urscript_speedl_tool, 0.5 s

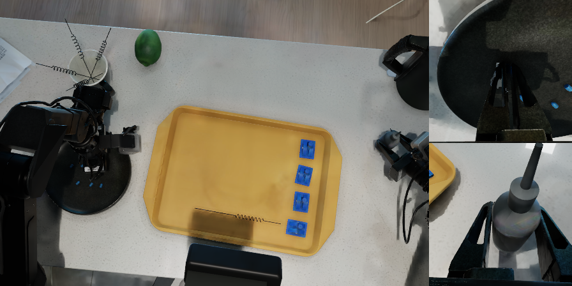R 389 1057 294, -53 38 76, 82 0 57, 35. L -260 1097 270, 0 100 3, 8 3 -100, 4. Camera 1118, 0 96 26, 100 0 0

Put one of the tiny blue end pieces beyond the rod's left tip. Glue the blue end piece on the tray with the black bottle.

speedl(in_tool([0.000, -0.002, 0.001, 0.00, -0.01, 0.01]), a=5) # right
rq_move(198) # right
speedl(in_tool([0.005, 0.001, -0.019, 0.00, 0.00, 0.00]), a=5) # left
rq_move(255) # left
